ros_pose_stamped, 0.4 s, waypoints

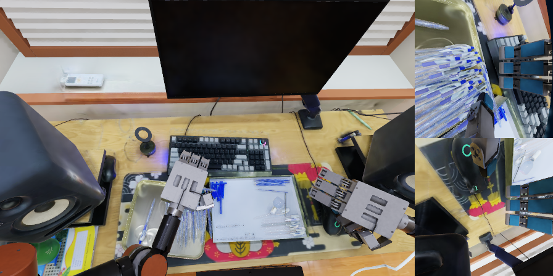R 422 -169 85, 41 -22 -88, -83 -50 -26, 41, tips -99 -61 139, -103 -117 138, -76 -133 134, -50 -148 131. L 501 242 34, 11 7 -99, 98 17 12, 27, tips -100 68 134, -94 107 130, -68 122 128, -39 133 121. Camera 303 252 722, 49 -6 -87, -4 -100 5
right_pose: {position: {x: 0.4219, y: -0.1692, z: 0.0845}, orientation: {x: -0.831, y: 0.500, z: -0.242, w: 0.010}}
right_gripper: {position: 0.0415}
right_thumb: {thumb_x: -0.0992, thumb_y: -0.0611, thumb_z: 0.1389}
right_index: {index_x: -0.1028, index_y: -0.1165, index_z: 0.1380}
right_middle: {middle_x: -0.0764, middle_y: -0.1326, middle_z: 0.1345}
right_ring: {ring_x: -0.0501, ring_y: -0.1484, ring_z: 0.1312}
left_pose: {position: {x: 0.5011, y: 0.2421, z: 0.0343}, orientation: {x: 0.640, y: 0.766, z: 0.061, w: 0.019}}
left_gripper: {position: 0.0273}
left_thumb: {thumb_x: -0.0996, thumb_y: 0.0681, thumb_z: 0.1340}
left_index: {index_x: -0.0937, index_y: 0.1067, index_z: 0.1304}
left_middle: {middle_x: -0.0675, middle_y: 0.1221, middle_z: 0.1285}
left_ring: {ring_x: -0.0391, ring_y: 0.1329, ring_z: 0.1207}

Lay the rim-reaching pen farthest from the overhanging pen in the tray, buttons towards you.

right_pose: {position: {x: 0.4215, y: -0.1687, z: 0.0836}, orientation: {x: -0.832, y: 0.500, z: -0.242, w: 0.011}}
right_gripper: {position: 0.0428}
right_thumb: {thumb_x: -0.0988, thumb_y: -0.0623, thumb_z: 0.1382}
right_index: {index_x: -0.1018, index_y: -0.1152, index_z: 0.1374}
right_middle: {middle_x: -0.0764, middle_y: -0.1325, middle_z: 0.1344}
left_pose: {position: {x: 0.5051, y: 0.2419, z: 0.0343}, orientation: {x: 0.639, y: 0.766, z: 0.061, w: 0.021}}
left_gripper: {position: 0.0295}
left_thumb: {thumb_x: -0.0996, thumb_y: 0.0683, thumb_z: 0.1339}
left_index: {index_x: -0.0934, index_y: 0.1061, index_z: 0.1300}
left_middle: {middle_x: -0.0671, middle_y: 0.1214, middle_z: 0.1281}
left_ring: {ring_x: -0.0389, ring_y: 0.1325, ring_z: 0.1203}
